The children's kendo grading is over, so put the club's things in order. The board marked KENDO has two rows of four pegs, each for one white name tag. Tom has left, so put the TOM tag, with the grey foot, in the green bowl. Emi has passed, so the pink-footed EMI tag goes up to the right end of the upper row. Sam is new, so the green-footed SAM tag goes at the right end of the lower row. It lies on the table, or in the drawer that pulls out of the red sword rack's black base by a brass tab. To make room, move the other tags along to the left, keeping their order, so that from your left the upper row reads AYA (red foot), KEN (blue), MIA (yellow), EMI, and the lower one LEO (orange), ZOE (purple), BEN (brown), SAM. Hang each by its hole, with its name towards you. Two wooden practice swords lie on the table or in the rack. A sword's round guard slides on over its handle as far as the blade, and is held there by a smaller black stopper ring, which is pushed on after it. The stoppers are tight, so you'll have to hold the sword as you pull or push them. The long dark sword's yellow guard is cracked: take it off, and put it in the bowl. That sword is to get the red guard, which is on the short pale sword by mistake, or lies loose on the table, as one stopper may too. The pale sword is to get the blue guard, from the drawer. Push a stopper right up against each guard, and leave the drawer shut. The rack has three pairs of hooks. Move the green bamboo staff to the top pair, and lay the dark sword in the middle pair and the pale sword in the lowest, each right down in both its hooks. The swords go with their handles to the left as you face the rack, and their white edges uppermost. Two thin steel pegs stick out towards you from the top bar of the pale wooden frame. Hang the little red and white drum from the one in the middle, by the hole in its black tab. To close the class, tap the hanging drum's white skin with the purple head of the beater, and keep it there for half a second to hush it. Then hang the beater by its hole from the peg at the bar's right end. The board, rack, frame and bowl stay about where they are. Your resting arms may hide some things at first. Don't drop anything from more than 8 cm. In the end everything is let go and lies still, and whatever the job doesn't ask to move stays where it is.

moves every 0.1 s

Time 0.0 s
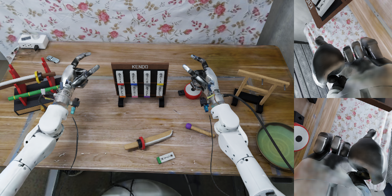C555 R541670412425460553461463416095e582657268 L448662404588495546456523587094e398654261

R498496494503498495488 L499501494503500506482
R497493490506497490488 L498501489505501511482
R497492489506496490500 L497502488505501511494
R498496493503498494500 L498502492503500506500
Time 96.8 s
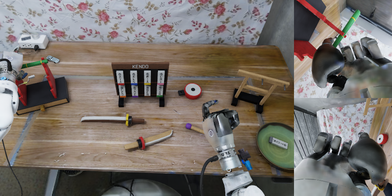C555 R562659352529533590562565456035e615627227 L365675411457580543472443577025e385641264

R472520498483499510500
R473518499484499510500e499503501 L504489492
R474517499484499510500e497506500 L507478486
R475516500484500511505 L507476482500505504500
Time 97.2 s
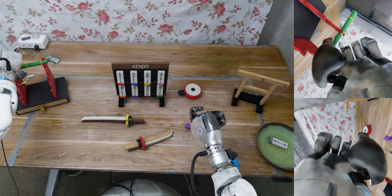C555 R551670351521561576552559438036e615628229 L367671407457580543473443578027e383640260

R475515501485500510505 L506483479499509508500
R475515502485500510500 L505499480498512511500
R475516502484500511500 L505507483498514512500
R475514503485499511500 L504513484497515513500
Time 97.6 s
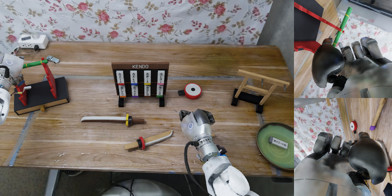C555 R543678350513579560545550426038e614631232 L370669402455575548491443581027e377634253

R475514503485499510500 L504512485497515513500
R476515503485500510500 L503512486497514513500
R476514505485500510500 L502512486498514513500
R476514505485500510506 L503513486498514513500
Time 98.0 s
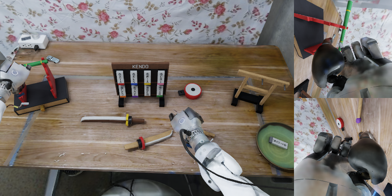C555 R532688349499593536538534414040e610638239 L374674396453568557522447582027e372626248

R478515506485500510506 L502515486497514513500
R478517506485500510500 L503516486497514513500
R479518506485501510500 L503517486497514513500e498495495
R478518506484501510500 L505519486497515513500e500500495
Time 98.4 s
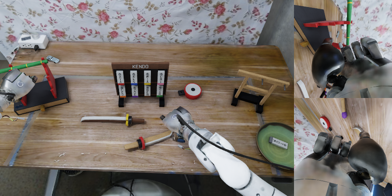C555 R524695349487598516535520408043e606644245 L376679391454562563545455577027e370622246

R478518506484500510500 L504519487498514511500
R479518507484500510500 L504520488498514511500
R480519506484501509500 L504522487498514512500
R488511506491501505500 L505523488498514512500
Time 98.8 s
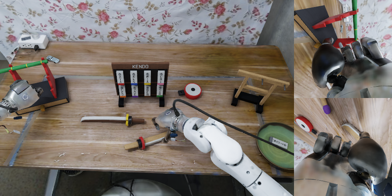C555 R514704349472596491533500405043e599649254 L379689386458556571569468565027e370621246

R496502505 L505523489498514512500e503508502
L505524489498514512500e504510502
L505523490498513511500
L503513495499508506500
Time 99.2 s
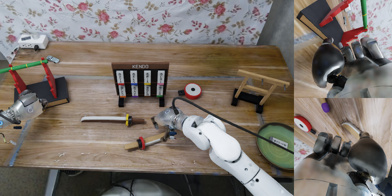C555 R514704350472595490532500405043e598650256 L381698381463553577583482552027e371623247

L504512495499507505500
L504512495499509507500
L505515493499509507500
L502507497500505504500e504509500
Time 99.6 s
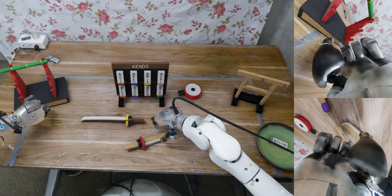C555 R514704350472595490532500405043e598650256 L383704378468551580590492542027e371624249

L502506498500504503500e504509499
L502505498500504503500
L502507497499504503500
L503505498499504503500
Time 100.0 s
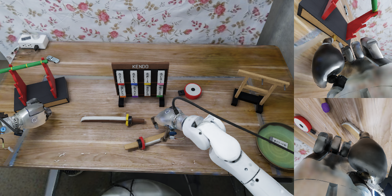C555 R514704350472595490532500405043e598650256 L384707377470551581593496537027e372626249

L502505498500504503500
L502506498500504503500
L502506498500504503500
L502503499e503506500
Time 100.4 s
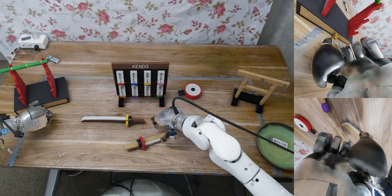C555 R514704350472595490532500405043e598650256 L385709376472550582595501532027e373627250

Le503506499
hold
hold
hold
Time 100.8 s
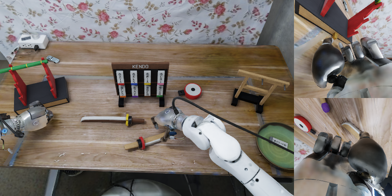C555 R514704350472595490532500405043e598650256 L385709376472549582595500532027e373628250

hold
L498503506
L497506510
L497506513
L499502509
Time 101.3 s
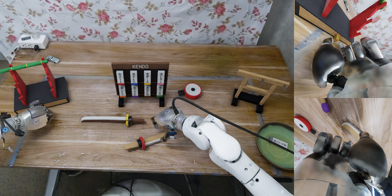C555 R514704350472595490532500405043e598650256 L383711379472550582595501532027e375631253

L500501508
L500502507
L499503508
L499503508500499501500
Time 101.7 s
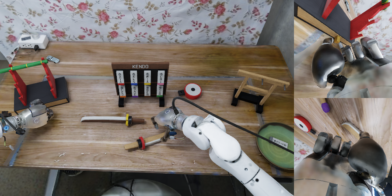C555 R514704350472595490532500405043e598650256 L382713381472550582595501532027e376632255

L499502508
L500501507
L500501505501500500471
L501500503501500500471
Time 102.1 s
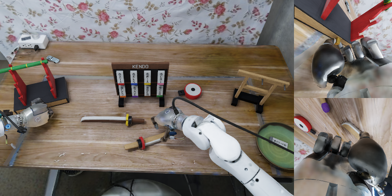C555 R514704350472595490532500405043e598650256 L382714383471549582595502532012e377633257

L500499501500500500492
L500499501500500500492
L500499501500500500492
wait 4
L505499487
L509499473
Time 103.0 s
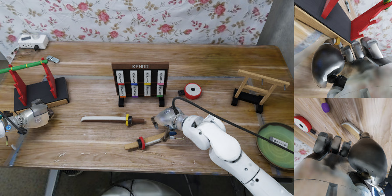C555 R514704350472595490532500405043e598650256 L383714380471549582594501533012e376632254

L511500463
L511500462
L510500464
L509500469
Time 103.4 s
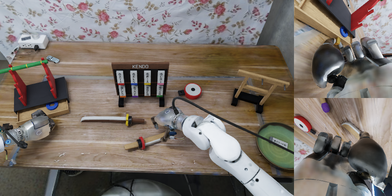C555 R514704350472595490532500405043e598650256 L388714367471549582594501533012e372627244

L507500475
L504500486
L503499489e500501488
L503499489e501503487
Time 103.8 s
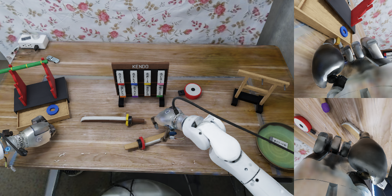C555 R514704350472595490532500405043e598650256 L390714361471549582595502532012e371624239

L503499489
L502499491
L502499492
L502499492e502503490
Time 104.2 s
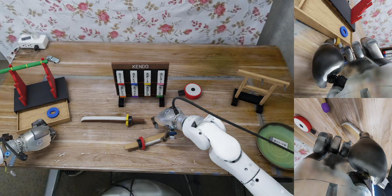C555 R514704350472595490532500405043e598650256 L391714358471549582595502532012e371623235

L502499492e503505489
L501499493
L501499496
hold
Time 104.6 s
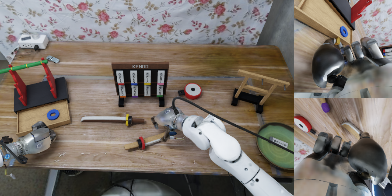C555 R514704350472595490532500405043e598650256 L392714355471550582595502532012e371624233

hold
hold
R500508500501500500500
R500514501502500500500
R500518499
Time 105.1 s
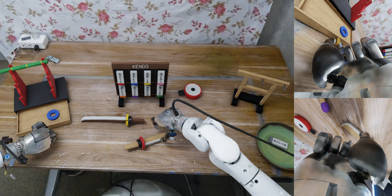C555 R514707350472596492532502405043e598650255 L392714355471550582595502532012e371624232

R500511498
R500508498501500501500
R499508500
R501511499
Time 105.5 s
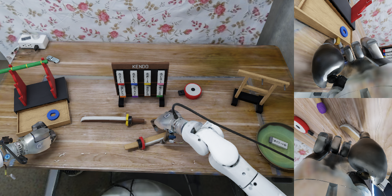C555 R514710350471595493533503405043e597651254 L392714355471550582595502532012e371624232

R501509499501500500500
R500508499
R500509498
R500507499
